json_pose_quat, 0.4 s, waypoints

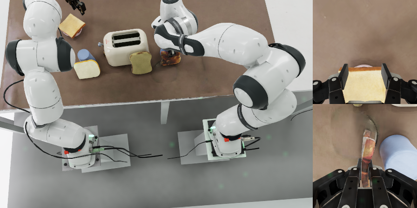R 381 -126 101, -17 -2 -99, 98 10 -17, 14. L 695 363 93, -1 0 -100, -65 -76 0, 60. Camera -178 -26 1145, 27 -1 -96, -7 -100 -1
{"right": {"position": [0.381, -0.126, 0.101], "rotation": [0.057, -0.669, -0.739, 0.064], "gripper": 0.014}, "left": {"position": [0.695, 0.363, 0.093], "rotation": [0.000, 0.938, -0.345, -0.005], "gripper": 0.060}}

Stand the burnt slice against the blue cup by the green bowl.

{"right": {"position": [0.386, -0.126, 0.096], "rotation": [0.060, -0.672, -0.736, 0.057]}, "left": {"rotation": [0.000, 0.939, -0.345, -0.005]}}
